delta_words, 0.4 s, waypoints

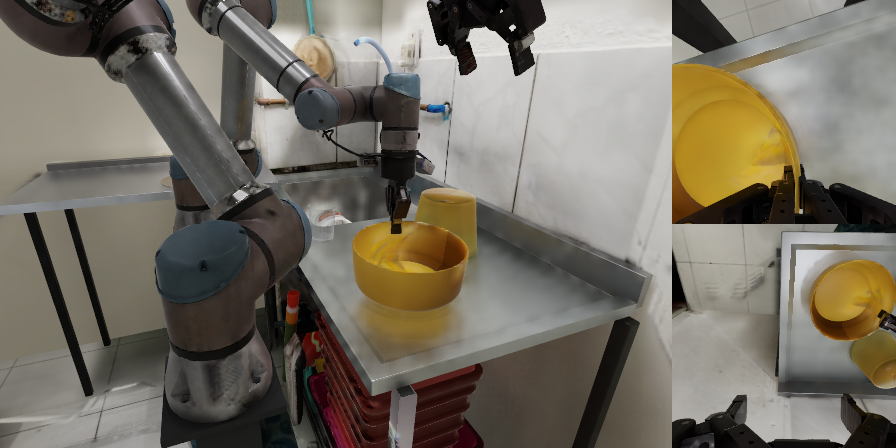R 200 4 512, 47 86 17, -37 1 93, 88. L 133 330 779, 0 99 -10, -10 10 99, 5. Camera 442, 0 38 92, 100 0 0

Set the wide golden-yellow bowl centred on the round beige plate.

L left 50 up 71 away 132 ccw 7 close 5
